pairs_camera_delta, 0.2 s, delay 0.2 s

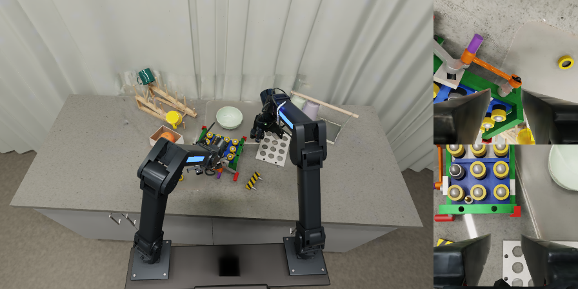R 160 -48 1087, -31 44 84, 33 -79 53, 36. L -44 95 1065, -9 20 98, -95 27 -14, 36. Camera 1059, 0 -56 -83

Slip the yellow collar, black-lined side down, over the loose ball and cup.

R: position x=+0 y=+0 z=+0 rotation rx=+0.1 ry=-0.1 rz=-0.1 grip=-1 | L: position x=-88 y=+35 z=+35 rotation rx=-6.1 ry=-15.8 rz=-28.6 grip=+4
